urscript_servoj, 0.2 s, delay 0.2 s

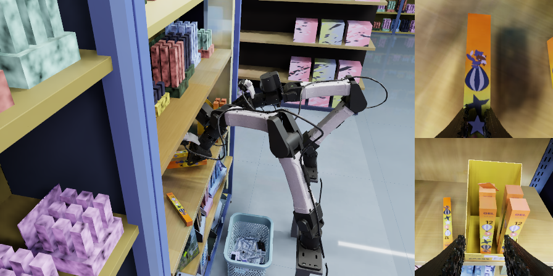R joints 9 55 47 -13 10 0, 344 -207 150, 94 -3 -35, -1 -100 6, 38. L joints -29 116 104 -53 -28 -48, 461 73 34, 55 24 -80, 42 -91 2, 13. Camera 147 1055 783, 21 -82 -53, -97 -24 0
servoj([0.1503, 0.9517, 0.8202, -0.2251, 0.1689, -0.0001]) # right
rq_move(152) # right
servoj([-0.4983, 2.0227, 1.8091, -0.9285, -0.4941, -0.8345]) # left
rq_move(220) # left

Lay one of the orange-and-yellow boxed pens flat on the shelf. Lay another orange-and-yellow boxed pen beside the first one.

servoj([0.1418, 0.9720, 0.8304, -0.2040, 0.1608, -0.0062]) # right
rq_move(153) # right
servoj([-0.5000, 2.0325, 1.7915, -0.9100, -0.4992, -0.8370]) # left
rq_move(255) # left
